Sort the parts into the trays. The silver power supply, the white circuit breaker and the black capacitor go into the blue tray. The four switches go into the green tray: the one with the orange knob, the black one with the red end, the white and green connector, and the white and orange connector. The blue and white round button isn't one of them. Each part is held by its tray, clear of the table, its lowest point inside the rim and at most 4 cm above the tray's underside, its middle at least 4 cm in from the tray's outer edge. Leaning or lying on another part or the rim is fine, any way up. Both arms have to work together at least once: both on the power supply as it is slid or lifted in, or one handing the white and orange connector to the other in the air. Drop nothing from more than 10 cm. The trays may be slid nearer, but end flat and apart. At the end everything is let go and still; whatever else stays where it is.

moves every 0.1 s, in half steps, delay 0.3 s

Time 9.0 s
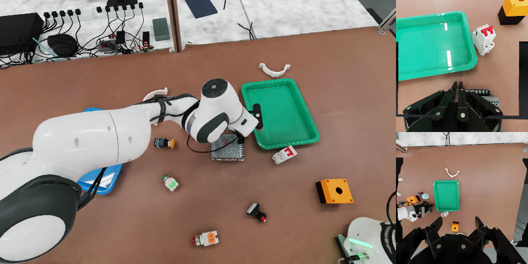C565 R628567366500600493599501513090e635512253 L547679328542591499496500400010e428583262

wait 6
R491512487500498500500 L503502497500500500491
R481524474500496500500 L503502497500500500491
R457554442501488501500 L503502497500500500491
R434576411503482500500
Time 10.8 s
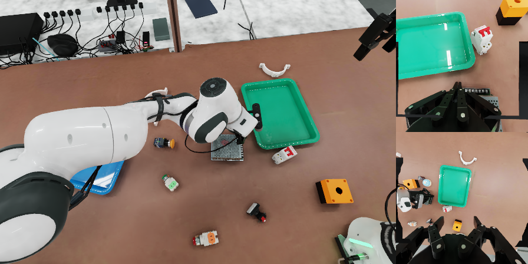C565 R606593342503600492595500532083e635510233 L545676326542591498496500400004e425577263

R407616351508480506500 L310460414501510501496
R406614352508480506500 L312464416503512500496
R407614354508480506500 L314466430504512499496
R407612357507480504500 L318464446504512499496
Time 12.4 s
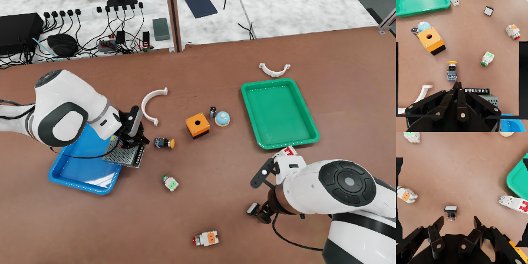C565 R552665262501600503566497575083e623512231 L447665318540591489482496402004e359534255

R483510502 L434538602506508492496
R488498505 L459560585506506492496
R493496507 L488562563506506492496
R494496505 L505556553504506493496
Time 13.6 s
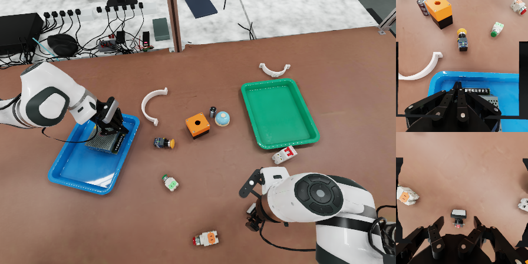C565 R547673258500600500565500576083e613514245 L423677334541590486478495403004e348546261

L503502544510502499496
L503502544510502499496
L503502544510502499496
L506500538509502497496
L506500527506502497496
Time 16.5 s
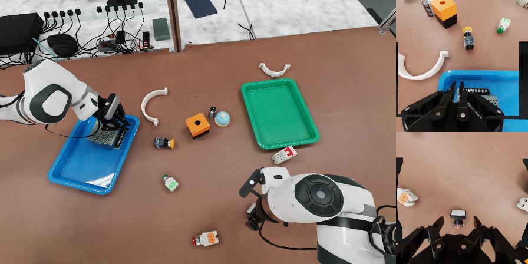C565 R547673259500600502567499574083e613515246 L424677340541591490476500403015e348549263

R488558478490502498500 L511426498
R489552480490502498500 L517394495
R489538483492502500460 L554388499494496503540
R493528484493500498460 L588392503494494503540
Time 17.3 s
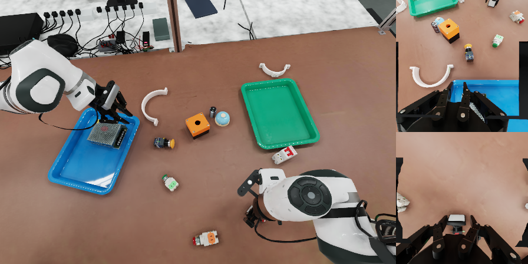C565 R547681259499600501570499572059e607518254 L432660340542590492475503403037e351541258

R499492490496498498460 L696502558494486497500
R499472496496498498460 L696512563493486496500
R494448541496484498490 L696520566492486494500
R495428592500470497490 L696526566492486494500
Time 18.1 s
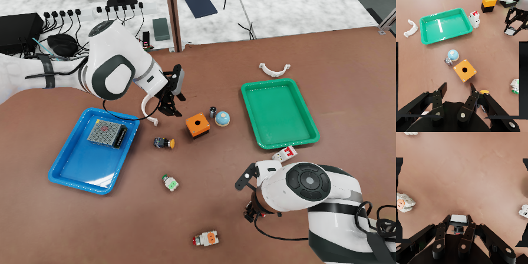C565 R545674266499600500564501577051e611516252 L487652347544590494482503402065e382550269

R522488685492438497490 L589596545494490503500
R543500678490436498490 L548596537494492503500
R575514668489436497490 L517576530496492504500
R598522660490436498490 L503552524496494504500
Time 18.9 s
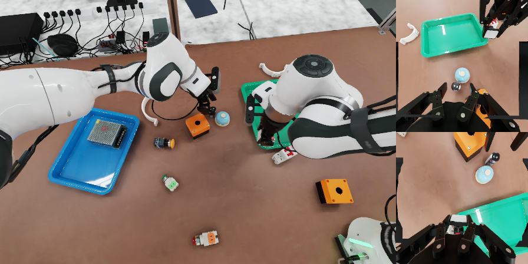C565 R559662323500600504511496599051e620517263 L515664355547588495487501401065e404574274

R512602533490478501490 L507524504
R491596514491486503490 L504516510
R484576504493490504490 L502506514
R484556501494492503490 L497496514
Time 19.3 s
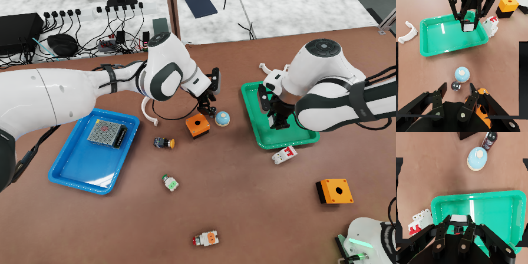C565 R572668339502600503491497600051e624521273 L515666354545589494487500401065e405575274

R486540500496494501519 L495492510
R489532500499494501519 L496492504
R489528500499496501519 L499494499
R490526498497496500513 L499498496
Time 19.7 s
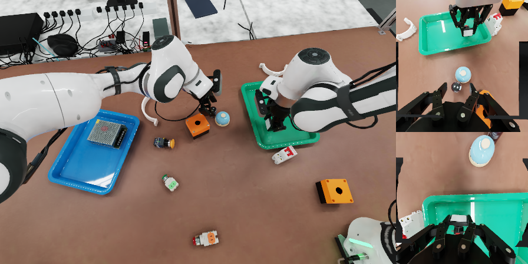C565 R572676340501600501488499599051e623526281 L516668355545589495488500401065e407578273

R493508496 L500498494
R493490496 L500498494
R499456482496494498500 L500498494
R507422466496490496500 L499498496
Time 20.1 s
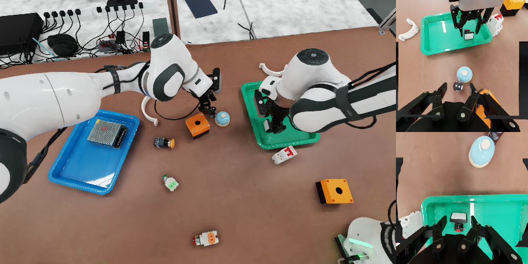C565 R572677340500600501487499599069e623526281 L515667356545589495489500401065e407578273

R525404422498478486500 L499498496
R545400381499470479500 L499498496
R563422342502462473500 L499498496
R574442321504458469500 L499498496
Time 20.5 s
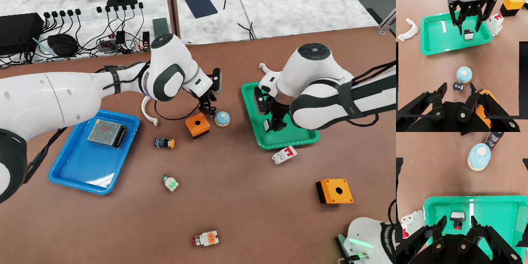C565 R571671341501600502485498599069e623524277 L516667356545589495489500401065e407578273

R575470331505460470500 L499498496
R569490351507464475500 L499498496
R552510394503472483500 L499498496
R533524433502480490500 L499498496
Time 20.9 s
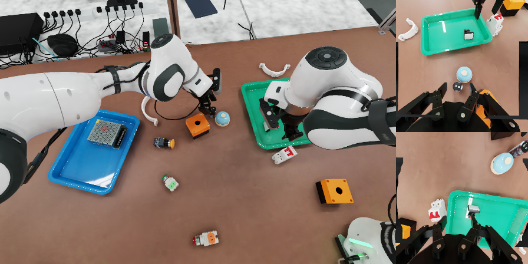C565 R576660323513599506468499595069e623515257 L516667356545589495489500401065e407578273

R517524468500488497500 L497498497
R505520485497492500500 L497496497
R499514493 L497496500
R496510496
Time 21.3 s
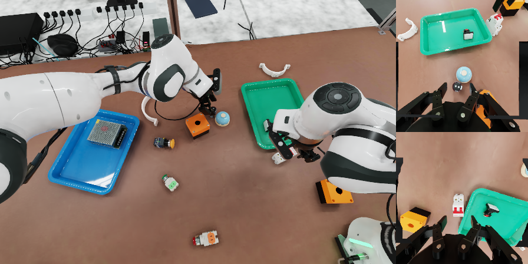C565 R584660308522597511456500590069e623512241 L516667356545589495489500401065e407578273

R496510496 L496500501
R496510496
R496510496
R496510496
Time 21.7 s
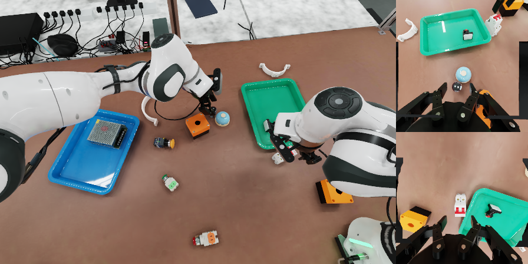C565 R585661307522597511455500589069e623512241 L516667355545589495488500401065e407577273

R496510496
R496508496 L504498502
R496506498 L504498502
R497504500 L504498502
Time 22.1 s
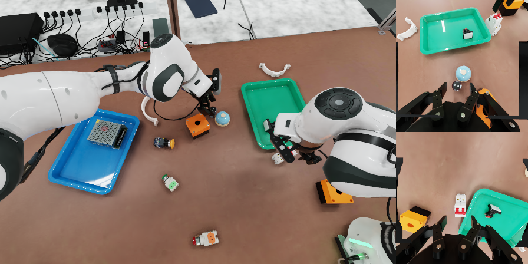C565 R585661307522597512454500589069e623512241 L515667355544589495488500401065e406577273

hold
R498498504
R498498504
R498498504
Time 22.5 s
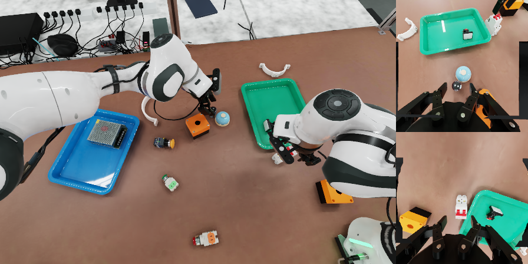C565 R584662306521597511454501589069e622512242 L515667355545589495488500401065e406577273

R498498504
hold
hold
hold
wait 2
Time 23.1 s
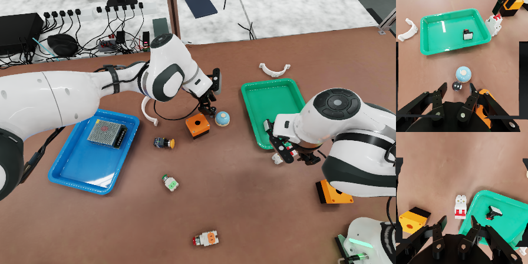C565 R584662307521597511454500589069e622512243 L515667355545589495488500401065e406577273

R501510504501504499500 L503502506499486499500
R503518509501508499500 L504504510499470499500
R501534510500512500500 L505514512499460501500
R496546507499512501500 L503524509500458503500
R491552503500510503500 L498534507500468506500
R490552498498508504500 L498538507501480504500
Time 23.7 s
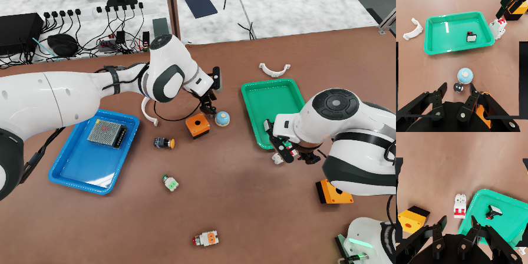C565 R585663308522597511453500588069e622512245 L517666357547588498497500400065e407577273

R489542497498508504500 L494538505501490504500
R492532497500508503500 L493538507501494504500
R493518498501508501460 L496536507
R496506498503506503460 L498534507
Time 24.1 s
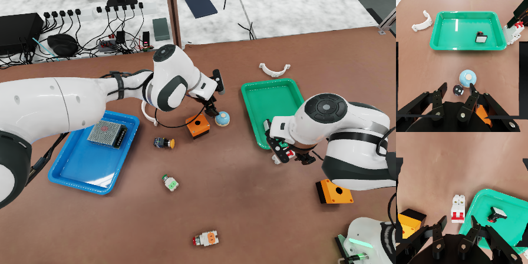C565 R585669308523597510455501589069e622514254 L518671358546589505513499401065e408577273

R496500498503506503460 L500526506501498501460
R499494499504506502460 L500518506503498500460
R500494497504506502462 L500512506503498500460
R502492496504506502462 L497510503501500501460
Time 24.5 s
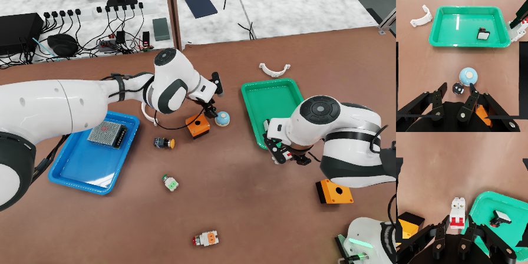C565 R584672308522597509455502589045e622515259 L517674357545589505514499401064e409578273

R502472496504506502462 L496510501501500501468
R502452496504506502490 L493508501501500501468
R482416495504508502490 L492486500501500501468
R465380497507506499490 L489466500
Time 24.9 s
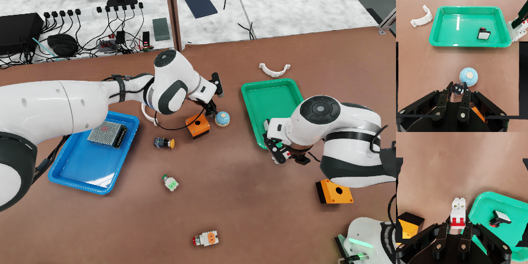C565 R584672308522597509455502590038e622515259 L517674358545589506514499401032e409578273

R418372500510510496490 L455434501501502501490
R376378496512514495490 L422408502500506503490
R335414490507518496490 L364410501500510503490
R311452485504524499490 L318422495498516504490
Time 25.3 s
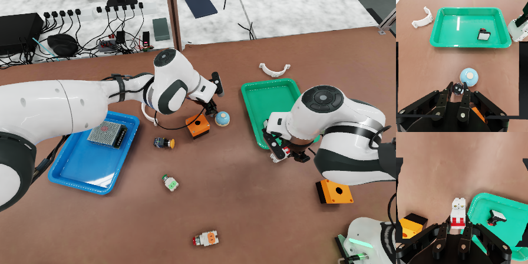C565 R580666308520598506459503591038e622514254 L517673358546589506514500401032e408576273

R298488483499528501490 L285452487496520504490
R290516489496528501490 L273474480496522504490
R288534493492530500490 L279488463496524501490
R287542494493530498490 L288492449494524500490
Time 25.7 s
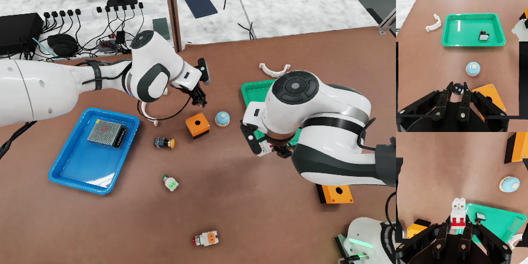C565 R558652309523597511464498593038e618514251 L501660363546589507512502401032e396565273

R302550499494528497490 L302492425496524498490
R318552498497526497490 L308488409496524498490
R356558498499520496490 L321484382497524500490
R387558496500516497490 L328482363499524501490
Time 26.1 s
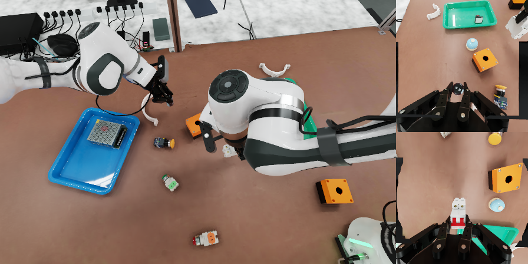C565 R529655308522597507474499597038e608525270 L467659362545589502503501400032e374554271

R428550496502512496490 L344480339500524500490
R458538496503510497490 L356480325501522501490
R479518495504506496490 L368488317501520501490
R489504494504504496490 L375496316503518503490
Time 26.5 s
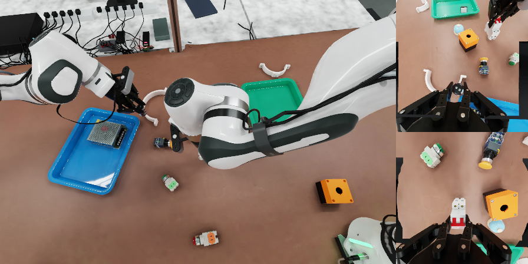C565 R509666308522597502482502598038e594540282 L440659348546589496493499400032e355544262

R490492493506504497518 L387516332504516504490
R490486490506504497518 L398532349506514503490
R491484487506504497518 L424552393506512503490
R491482487506504497512 L449564430507508502490
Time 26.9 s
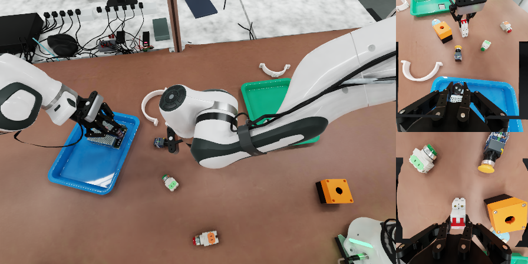C565 R506672309523597501484503599038e590547284 L421658322546588490482498402032e342533245

R491464487506504497500 L474558475507506502490
R489444488504504499500 L489548502507506502490
R460430499503510509500 L496532520507506502490
R433420508501516518500 L502520526508506500490
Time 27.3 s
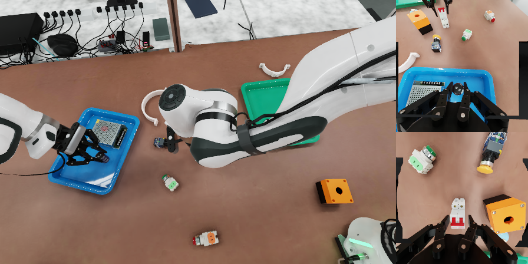C565 R505672309523597501485502599056e590547284 L410667302545588487478497402032e338529236

R388436520497526532513 L502508528507504499490
R350456527496532545513 L500502530506504497490
R325486535495536554512 L500500530506502497490
R312514536494538555500 L500500530506502497490
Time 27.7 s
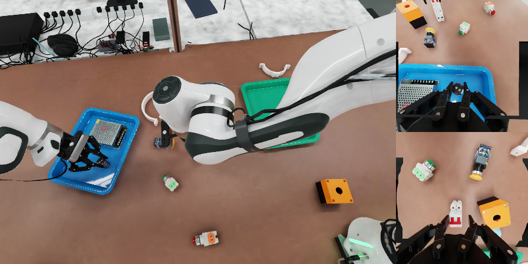C565 R499665312518598503488499599057e590547284 L409673300543589487478497403032e339530238

R323540531494536549500 L500498530507504496490
R338554526494532544500 L502498528507504496490
R378554513495524532500 L502498526504504496490
R414548504495516521500 L504498521
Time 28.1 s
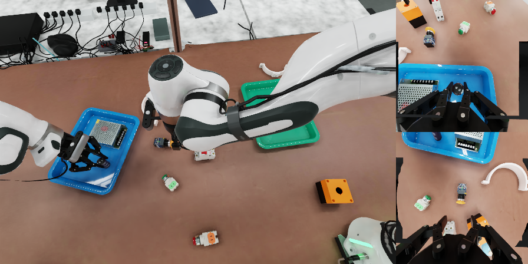C565 R477661320494600504504496600069e587551285 L408673300543589487478497403032e339530239

R446526498495510513500 L505500514
R466504496497508508500 L505500506
R475490493498506507500
R481484491498506504500 L500500494
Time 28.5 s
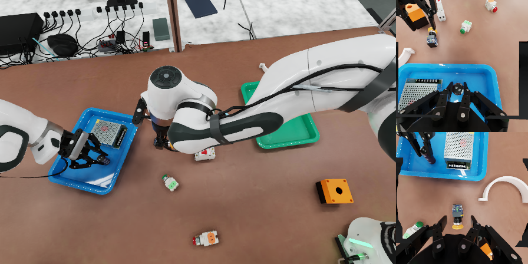C565 R462671324479598504514499599069e581563288 L408673303543590489476500403032e339531239

R482484489498504504500 L497500494
R483486488 L496498496
R486488488 L496498498
R493492490 L496498498
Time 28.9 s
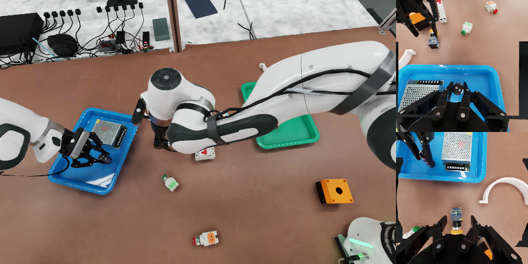C565 R460672325478597504515499599069e580566288 L409673304545589489476500403032e338532240

R499496496 L496498498
R503496500 L496498498
R506496503 L496498498
R504496502 L496498498
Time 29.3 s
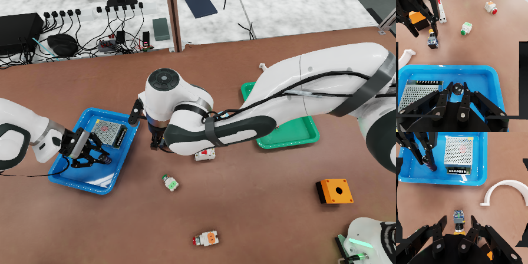C565 R458671323476597504516500599069e579566287 L409673304545589489476500403032e338532240

R504496499
R504496499
R504498499
R506500497
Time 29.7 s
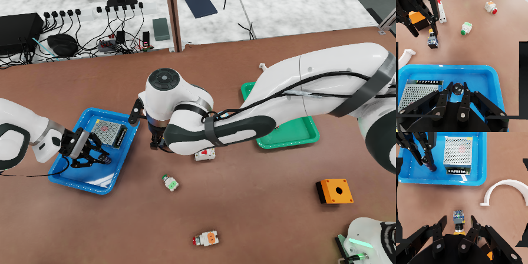C565 R458671323476597504517501599069e579566287 L409673304545589489476500403032e337532240

R506500497
R504502496
R504502496
R506500497
